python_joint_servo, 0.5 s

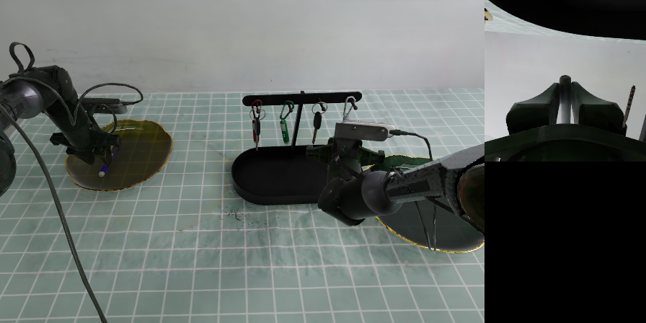R joints 30 122 -58 55 -58 -32, 496 -192 102, 94 -27 -20, 25 96 -11, 13. L joints 7 132 -110 -3 64 13, 496 358 42, 16 -1 -99, 6 100 0, 33. Camera 8 23 527, 70 1 -71, 0 -100 -1
right.servo_j([0.521, 2.125, -1.020, 0.966, -1.008, -0.554])
right.gripper.move(0.013)
left.servo_j([0.118, 2.302, -1.922, -0.059, 1.118, 0.220])
left.gripper.move(0.033)

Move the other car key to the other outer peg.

right.servo_j([0.521, 2.126, -1.021, 0.960, -1.008, -0.547])
right.gripper.move(0.026)
left.gripper.move(0.034)
